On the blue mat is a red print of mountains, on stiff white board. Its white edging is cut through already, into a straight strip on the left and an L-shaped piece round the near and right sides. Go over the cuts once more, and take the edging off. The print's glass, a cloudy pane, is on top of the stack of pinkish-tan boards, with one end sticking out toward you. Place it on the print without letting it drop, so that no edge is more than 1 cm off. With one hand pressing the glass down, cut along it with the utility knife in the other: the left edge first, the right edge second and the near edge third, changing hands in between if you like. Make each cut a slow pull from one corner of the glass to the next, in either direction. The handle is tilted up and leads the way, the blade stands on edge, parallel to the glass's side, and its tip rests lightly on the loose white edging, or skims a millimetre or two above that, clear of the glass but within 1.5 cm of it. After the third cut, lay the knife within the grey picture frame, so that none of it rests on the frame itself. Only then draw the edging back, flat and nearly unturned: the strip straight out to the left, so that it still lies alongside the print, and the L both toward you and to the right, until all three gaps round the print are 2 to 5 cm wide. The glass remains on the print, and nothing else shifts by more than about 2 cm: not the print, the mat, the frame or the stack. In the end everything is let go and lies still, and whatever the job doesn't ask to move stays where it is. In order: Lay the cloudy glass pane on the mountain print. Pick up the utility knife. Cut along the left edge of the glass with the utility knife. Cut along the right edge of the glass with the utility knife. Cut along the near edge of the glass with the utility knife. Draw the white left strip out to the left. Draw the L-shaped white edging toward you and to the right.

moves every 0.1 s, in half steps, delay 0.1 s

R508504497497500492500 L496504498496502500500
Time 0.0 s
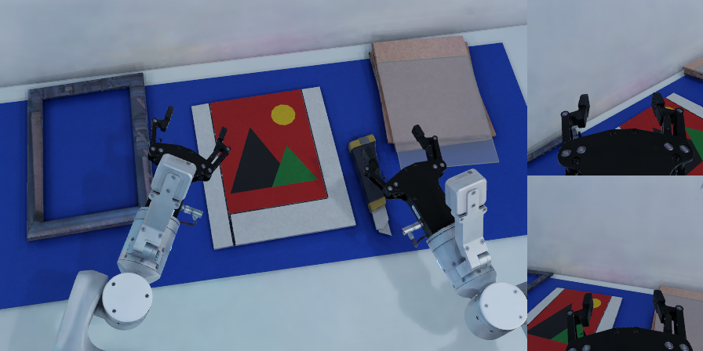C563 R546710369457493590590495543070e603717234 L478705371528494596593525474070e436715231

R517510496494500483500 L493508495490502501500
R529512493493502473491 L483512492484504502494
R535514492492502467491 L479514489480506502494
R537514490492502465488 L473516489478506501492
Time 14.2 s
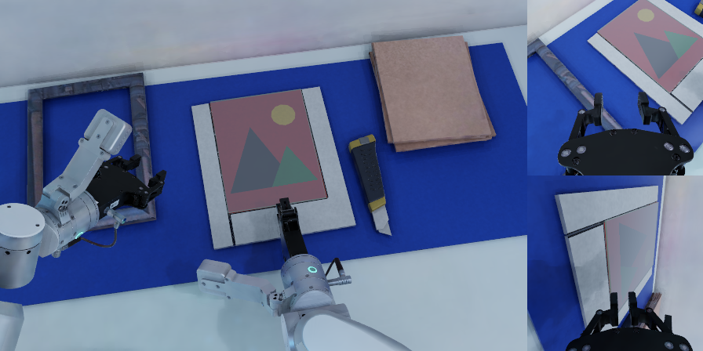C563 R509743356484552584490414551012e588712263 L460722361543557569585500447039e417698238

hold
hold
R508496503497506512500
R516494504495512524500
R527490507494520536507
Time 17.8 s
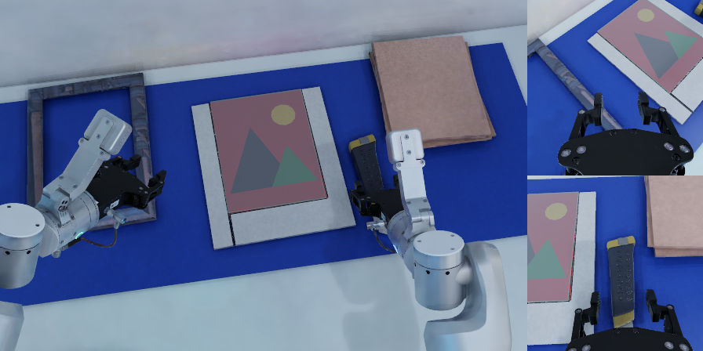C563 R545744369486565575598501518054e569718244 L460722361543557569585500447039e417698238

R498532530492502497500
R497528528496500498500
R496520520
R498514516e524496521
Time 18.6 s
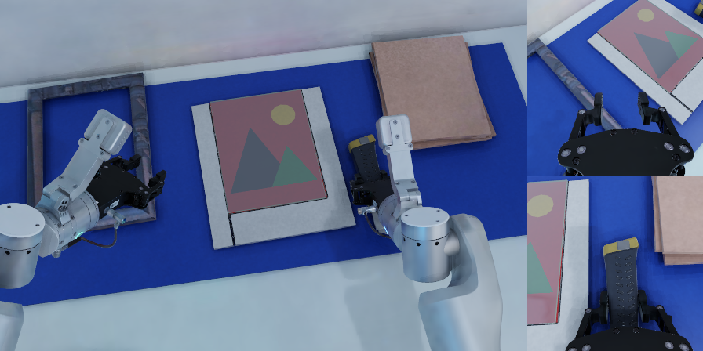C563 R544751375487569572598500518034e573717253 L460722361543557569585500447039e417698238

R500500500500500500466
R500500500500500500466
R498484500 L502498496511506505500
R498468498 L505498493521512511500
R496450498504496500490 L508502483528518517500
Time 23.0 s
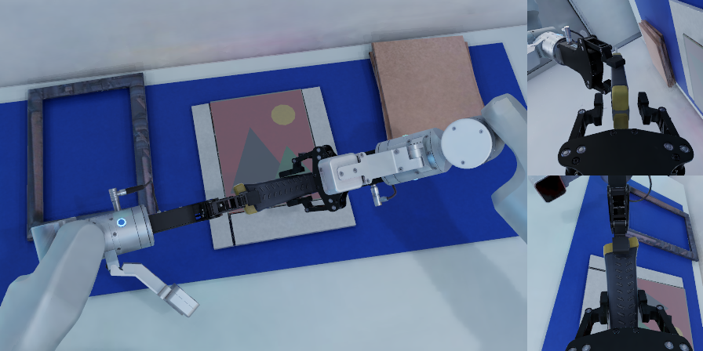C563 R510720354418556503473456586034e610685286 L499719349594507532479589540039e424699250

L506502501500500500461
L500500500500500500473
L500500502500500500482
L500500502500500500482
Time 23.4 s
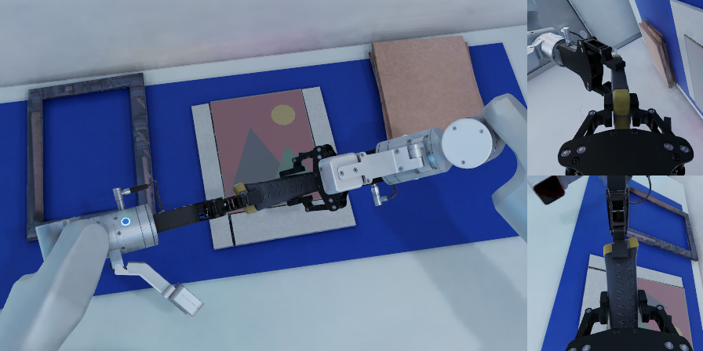C563 R510720354417556503474456586034e610685286 L499719349594507532480589540019e424699250

L500500500500500500482
R500502498500500500520
R500502498500500500520
R500500500500500500518
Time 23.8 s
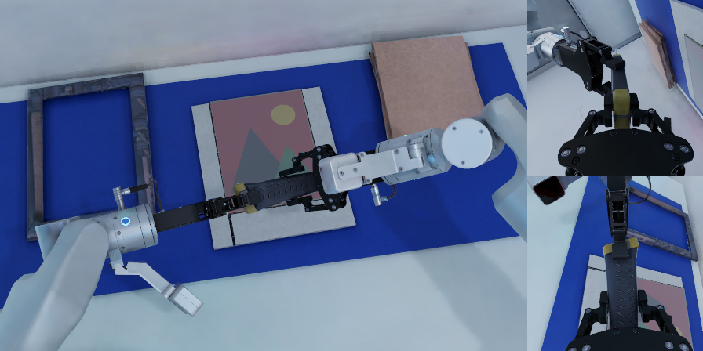C563 R510720354417556503474456586042e611684286 L499719349594507532479589540019e424699250

R502502502500500498505
hold
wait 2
R522486501
R542470499
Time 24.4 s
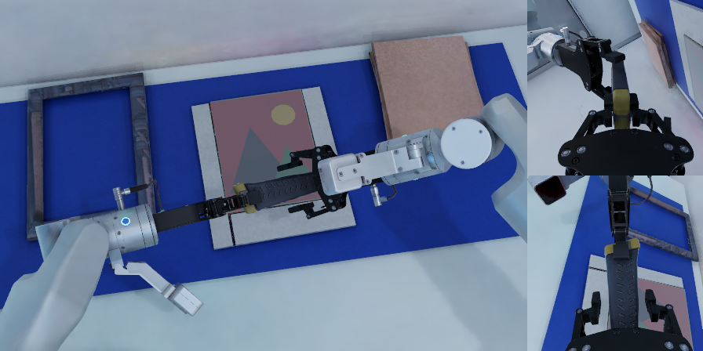C563 R511720353418557502472457586053e612684286 L499719349594507532479589540019e424699250

R556460503
R556460503
R538476502500504500500 L499500506495492491490
R520490504500506502500e523480497 L497500512488486484490
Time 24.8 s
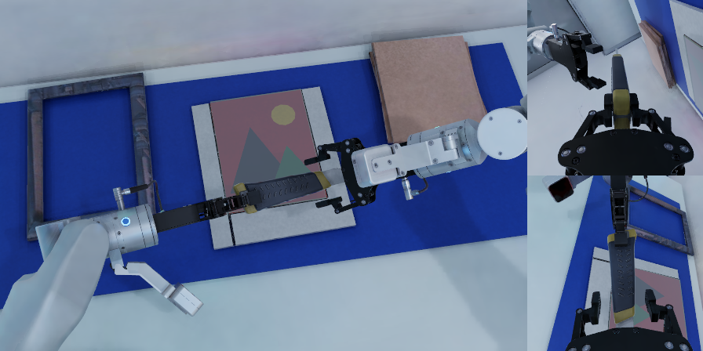C563 R520714354418557503473457586053e617681284 L499719349594507533480590539019e425699250

R512498501498506502500e521482496 L494500513480482478490
R522504503496508498500 L490498515479478473490
R522500505496512500500 L490500517477474471490
R522500505496512502500 L490502519473474471490
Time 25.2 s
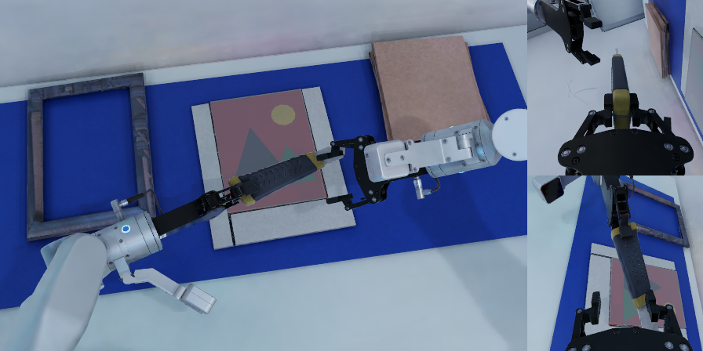C563 R524713355418556507479459589053e621679282 L497719353587496549492597522019e428705244

R524502505494512501500 L492498517473474469490e518528464
R524502505494512501500 L490498519475472469490
R521504507494514501500 L492502515475474471490
R519506508494514499500 L492500515475474469490
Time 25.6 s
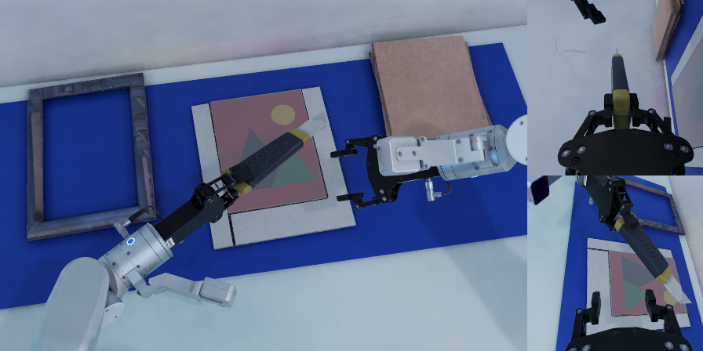C563 R528713356418556512488462592053e624679280 L495719358574489566511599503019e433711237

R511510513494516499500 L492498517475474469490
R504514519492520501500 L492498517473474469490
R493522525490524503492 L492498517473474469490
R486526531488526503492 L492498517475474469490
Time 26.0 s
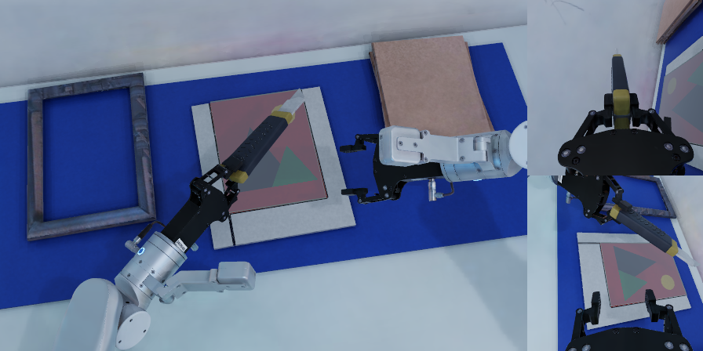C563 R530716360420557521502468595051e624680279 L492719362557489582534594489019e439716230

R476532533488528503486 L492498517475474469490
R473534539488530503491 L492496517475474469490
R467538540486530502487 L492494517475474469490
R469538543486532502491 L494494517475474469490
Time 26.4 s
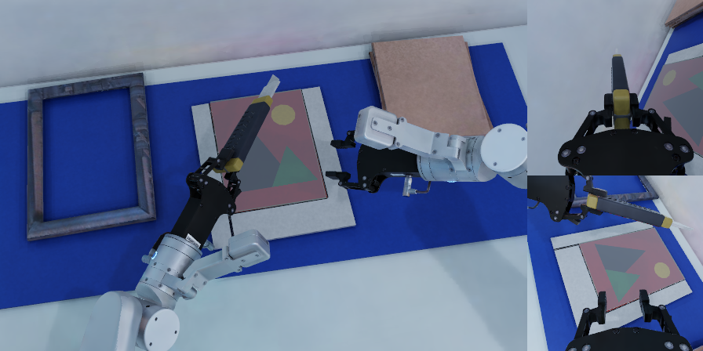C563 R526722368425558531520475595037e620684280 L490719366540494592553583482019e447720227

R469536541486532502487 L494494517475474469490
R469536541485530504491 L494494517475476469490
R467536542485530504487 L492494517477474469490e541506513
R469538543486532502491 L492494519477474469490e536502520
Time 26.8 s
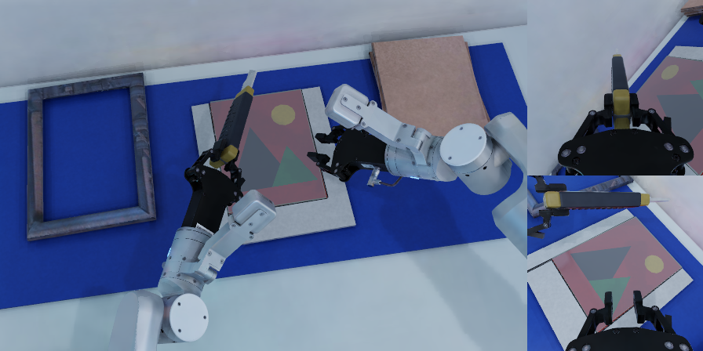C563 R520730378433561543544486589021e608689284 L486720370518507598576563481019e460722227

R467538540486532502488 L498492520477476471490
R467538540486532502492 L497488522477476469490
R472538537488528503491 L493488521477474469490
R474536533488524503495 L491488523477474469490e530490550
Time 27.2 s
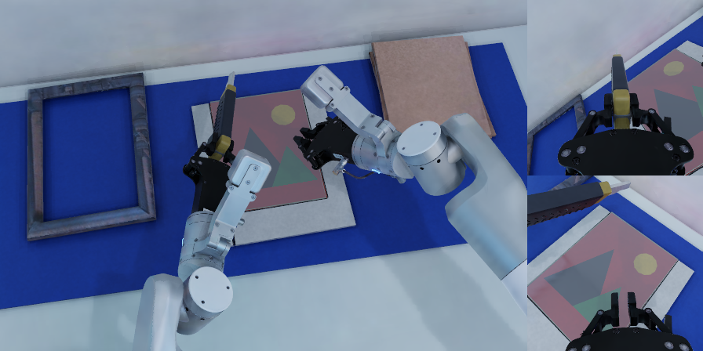C563 R515737386442564550561493579009e597692286 L485721373505522598588545486019e468722232

R478534530490520503493 L493486523477474469490e522486557
R479532526494516503500 L493488523477474473490
R486530518496510502500 L497490524477474471490
R490528513 L493492523477474469490e526472568
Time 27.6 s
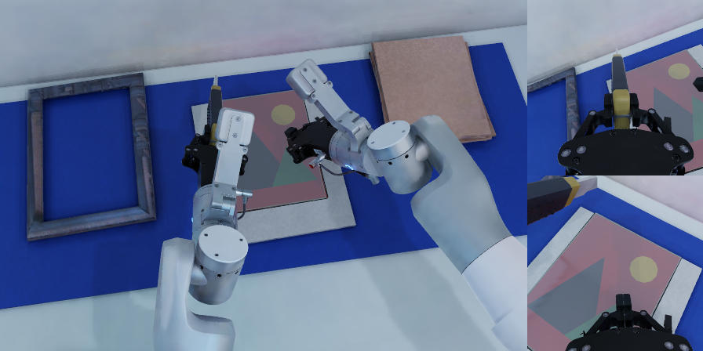C563 R511744391448567554571499570000e586693288 L483721377492540592597523499019e475719242

R495522509 L491494523477476471490e496470568
R496522504 L489494523478478477490
R496518502 L494500519486482482490
R496514502 L496506516489488487490
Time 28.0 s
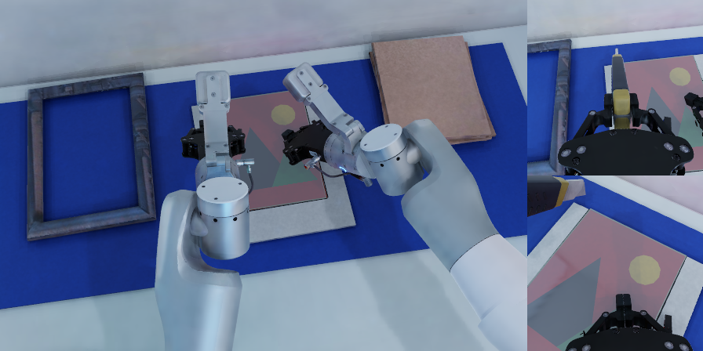C563 R510749393449567554572499569000e582693289 L481722380487556582599504514019e478714253

R496508500 L497514508495494493490
R498504500 L497514506
L500510502e479500504
L500508500e479500506
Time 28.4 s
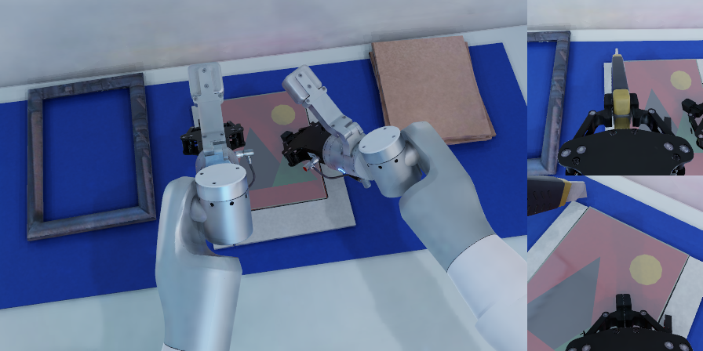C563 R510750393449567554572499569000e582693289 L481724382486560579598499518019e478712256

L498498502
L500494502
L500496502
L500496502
hold
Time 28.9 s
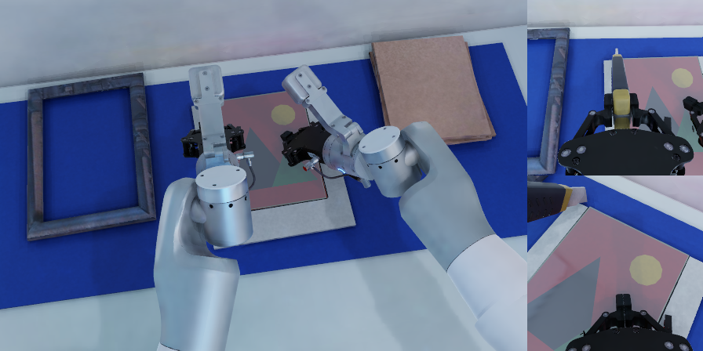C563 R510750393449567554572499570000e582693289 L481725382486560579598500518019e476712256

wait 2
R498504498
R498504498
R500504498
R502504500
R502504500
R502504498
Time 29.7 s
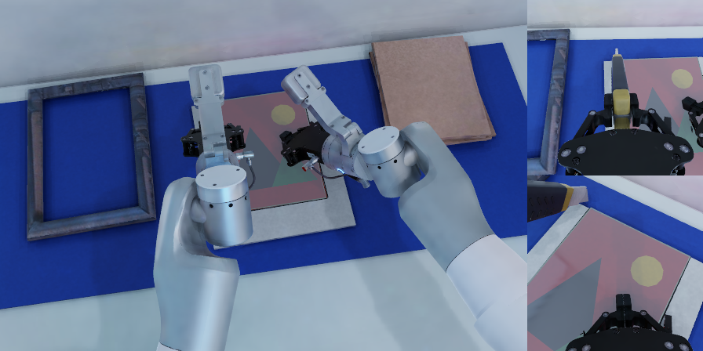C563 R509750393448566554572499570000e581692289 L481725382486560579598500518019e475712257

R502504498
R502504498
R502504498
R502504498
R502504498 L500502500498500500490
R502504498 L500504502
R502504498 L500508502
R502504498 L500510500e471498505
R502504498 L500508498e465498506
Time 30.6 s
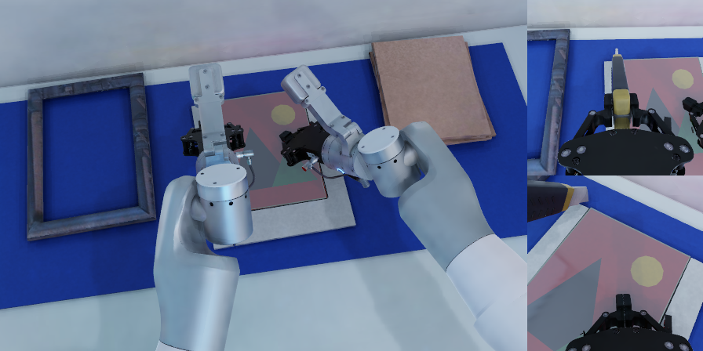C563 R509750393448566554572499570000e581692289 L481726382487560579598498518019e474712257

R502504498 L494504499
R502504498 L501500494
R502504498 L503500488
R502504498 L504504480e475504493
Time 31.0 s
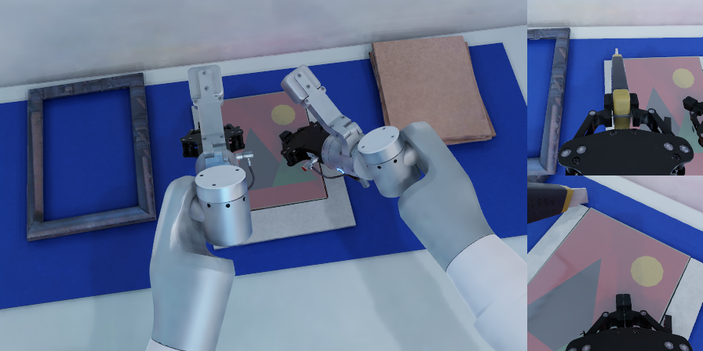C563 R509750393448566554572499570000e581692289 L481725382486560579598500518019e470712257

R502504498 L507506475e467506490
R502504498 L501502476
R502504498 L507502477
R502504498 L505506474
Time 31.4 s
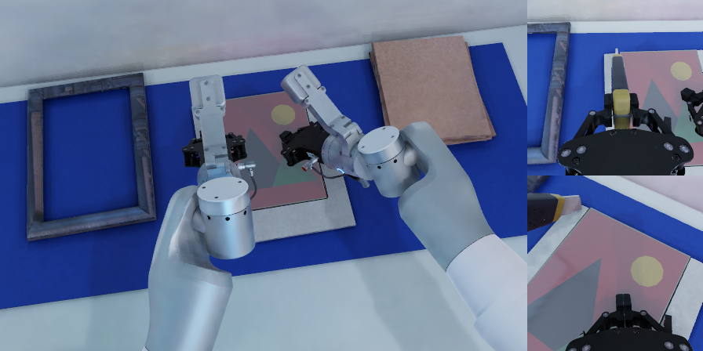C563 R509750393448566554572499570000e581692289 L482725377486560579598500518019e466714255

R502504498 L505506472e471504489
R502504498 L505504472e463502492
R502504498 L501500476
R502504498 L505498476
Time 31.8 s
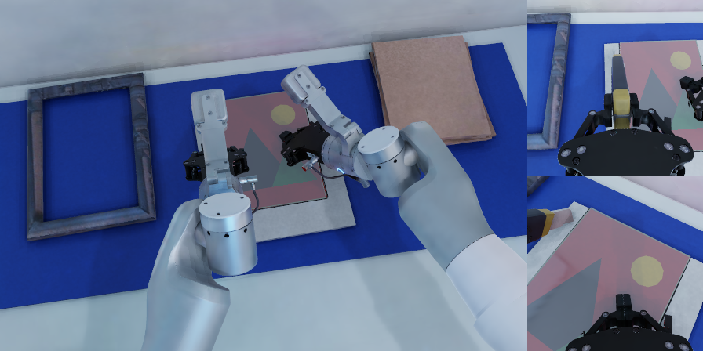C563 R509750393448566554572499570000e581692289 L482726372486560579598500518019e463715252

R502504498 L505506474
R502504498 L505506474e475502489
R502504498 L505504472e471500493
R502504498 L503500476
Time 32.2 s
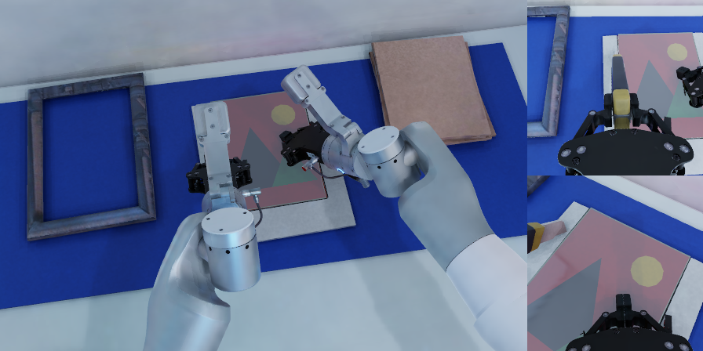C563 R509750393448566554572499570000e581692289 L483726367486560579598499518019e461716250

R502504498 L507500477
R502504498 L505506474
R502504498 L505504472
R502504498 L505504472e487504486
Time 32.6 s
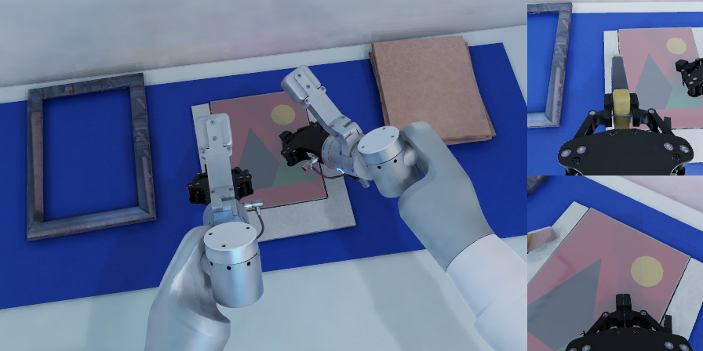C563 R509750393448566554572499570000e581692289 L484725363486560579598500518019e459717247

R502504498 L507504475e487504488
R502504498 L503502476
R502504498 L505502474
R502504498 L505504472
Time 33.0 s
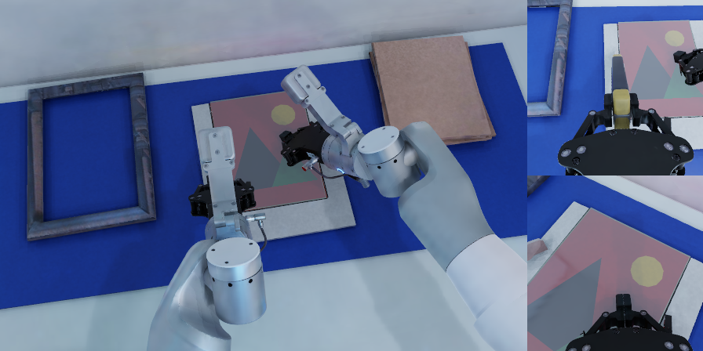C563 R509750393448566554572499570000e581692289 L485725358486560579598500518019e457718244

R502504498 L505506472
R502504498 L505506472
R502504498 L505506472
R502504498 L505504472
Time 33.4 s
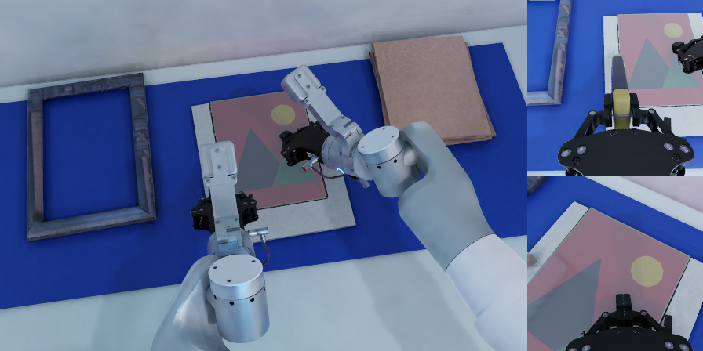C563 R509750393448566554572499570000e581692289 L486726353486560579598499518019e457719240

R502504498 L503504474
R502504498 L503504474502500500490
R502504498 L503506472
R502504498 L505506472
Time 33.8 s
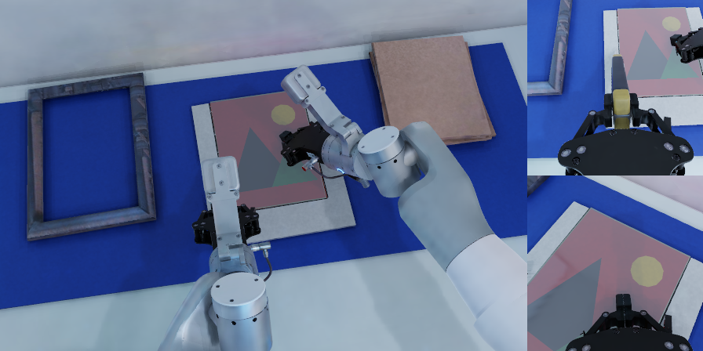C563 R509750393448566554572499570000e581692289 L487726348486559579598499518019e457720236

R502504498 L505504472
R502504498 L503504474e512508469
R502504498 L503506472502500502490e514508465
R502504498 L507506473
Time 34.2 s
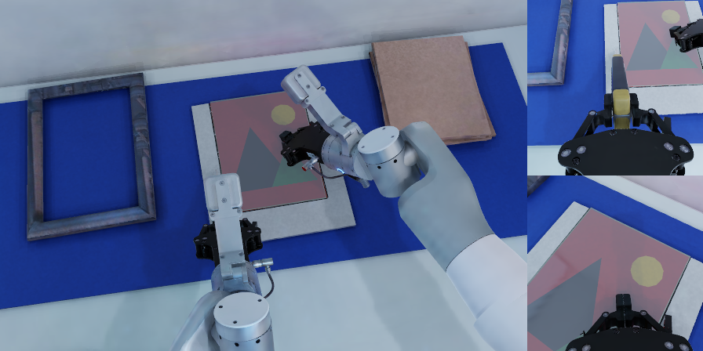C563 R509750393448566554572499570000e581692289 L487726343485558580598500518019e457721231

R502504498 L507506473
R502504498 L505504472
R502504498 L503504472
R502504498 L505504472502500500490
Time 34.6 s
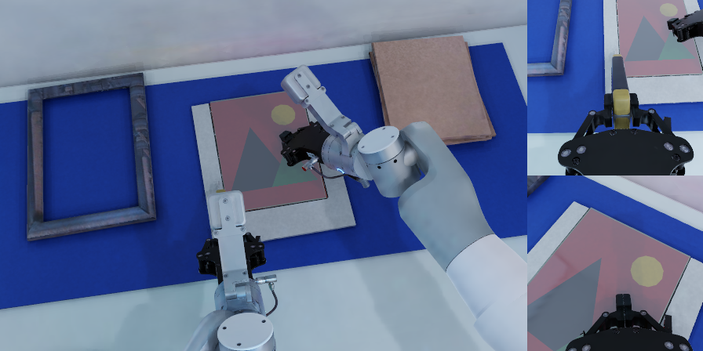C563 R509750393448566554572499570000e581692289 L489727338486558580598500518019e458722226

R502504498 L505504474e512504463
R502504498 L505506472e517504462
R502504498 L507506471
R502504498 L505504472
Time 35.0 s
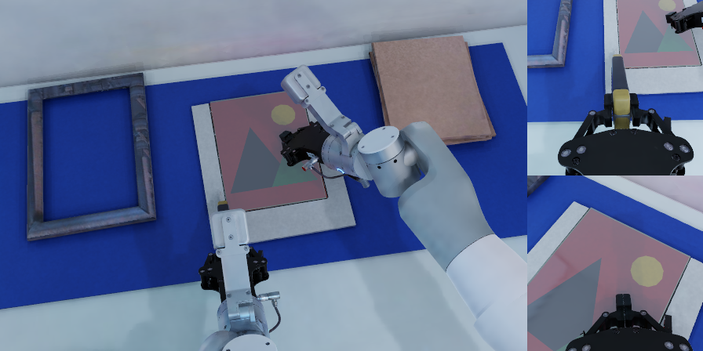C563 R509750393448566554572499570000e581692289 L490727333485557581598500518019e459723220

R502504498 L505504474502500500490
R502504498 L503504474
R502504498 L503506476e514500465
R502504498 L506502485e521502472
